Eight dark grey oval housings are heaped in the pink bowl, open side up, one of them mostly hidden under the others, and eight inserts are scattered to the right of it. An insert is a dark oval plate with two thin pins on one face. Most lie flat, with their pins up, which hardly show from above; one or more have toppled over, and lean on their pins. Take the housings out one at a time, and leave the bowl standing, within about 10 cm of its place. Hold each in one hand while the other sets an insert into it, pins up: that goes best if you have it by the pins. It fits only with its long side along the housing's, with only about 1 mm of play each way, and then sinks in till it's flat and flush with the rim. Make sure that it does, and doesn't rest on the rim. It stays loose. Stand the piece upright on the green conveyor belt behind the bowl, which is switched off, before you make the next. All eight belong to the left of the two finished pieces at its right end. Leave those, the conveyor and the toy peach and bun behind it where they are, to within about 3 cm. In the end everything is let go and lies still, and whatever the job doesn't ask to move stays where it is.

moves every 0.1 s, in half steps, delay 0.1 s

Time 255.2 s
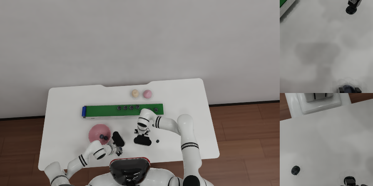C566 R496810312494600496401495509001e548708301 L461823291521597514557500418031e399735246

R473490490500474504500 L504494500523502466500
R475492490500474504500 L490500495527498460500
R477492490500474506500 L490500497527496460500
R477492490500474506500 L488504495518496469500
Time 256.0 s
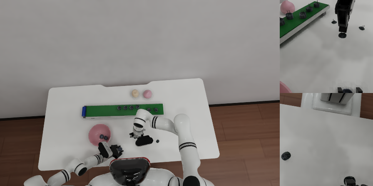C566 R487807308490599493406489468001e543707301 L463822291559570540557499418030e385725237

R473490488502474506500 L492502505516500481500
R473490488500476506500 L494502504516502481500
R469490485500474506500 L500500502518504481500e523526494
R465490485502476506500 L506502500515504485500
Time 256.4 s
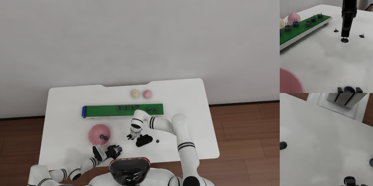C566 R482806305488599492414486451001e540707301 L462822291568557546556500417030e385725244

R465488483502478504500 L504504498509502489500
R461490481500488504500 L504502498504500494487
R461494481 L502502498502500498487
R463498481 L504494500500500498492
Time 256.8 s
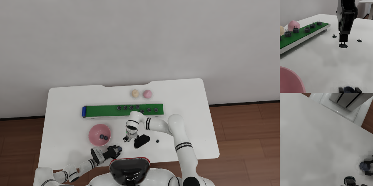C566 R476805303487599491418484445001e536707300 L462822291570553547556500417023e387728241

R463500481 L502486500502500500495e492498473
R467502481 L502464500502500500495e475482462
R471502484 L496446500500500500495
R477502488 L498450500500500500505
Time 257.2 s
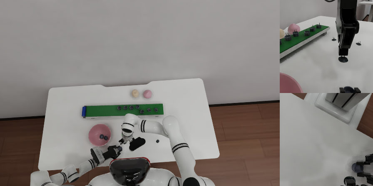C566 R471806299487599491418484445001e531707299 L462816291570553547556500417023e385726237

R481502490 L498466502e482480476
R483502491 L498486500e494494477
R485502493 L498496500
R490500495
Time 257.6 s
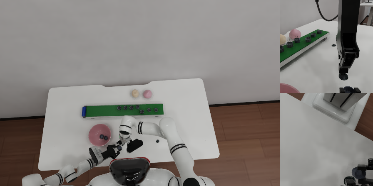C566 R468807297487599491418484445001e528708298 L462812291570553547556500417023e382722235

R494498500
R496498500
R496498500
R496498500
R496498500
R496498500
hold
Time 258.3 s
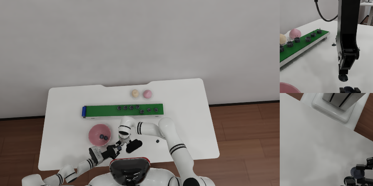C566 R467807297487599491418484445001e527708297 L462812291570553548556500417023e382722234

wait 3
R489502483
R479502466
R475504466
R480508478
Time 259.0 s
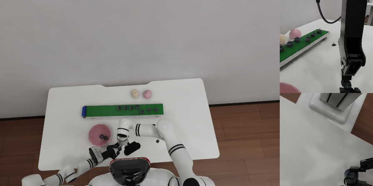C566 R463807292486599490418483445001e525708296 L462812291570553548556500417023e382722234

R491512493
R498512498e486492497
R504510502e490488501
R506506504
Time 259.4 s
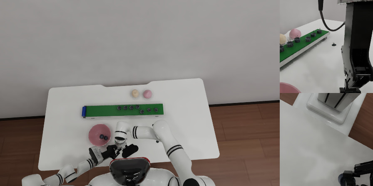C566 R462809290486599490418483445001e523708295 L462812291570553548556500417023e382722234

R506504506
R506502506
R507502507
R508502505
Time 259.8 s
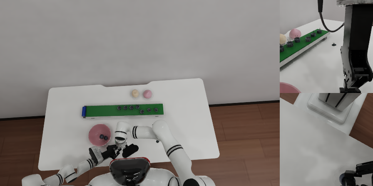C566 R462809291486599491418483445001e522707295 L462812291570553548556500417023e382722234

R506502504e496490502
R504500502e494488502
R504500504502500498514
R504500504502502498509
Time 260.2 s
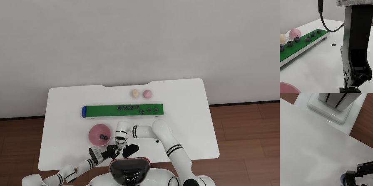C566 R463809292487599491418484445006e522706296 L462812291570553548556500417023e382722234

R502498500500500498506
R498494498
R500484500
R500474498
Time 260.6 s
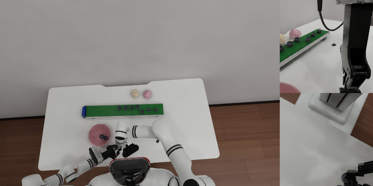C566 R463808292488599491418485445009e522705296 L462812291570553548556500417023e382722234

R503470508
R509474517
R510484521
R507492517e503482508
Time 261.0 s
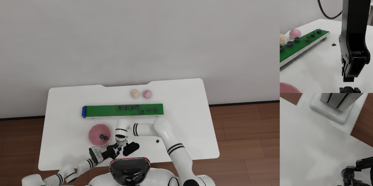C566 R464803294487599491418484445009e524702298 L462812291570553548556500417023e382722234

R507496513e502484506
R507496519
R507498517
R505498512
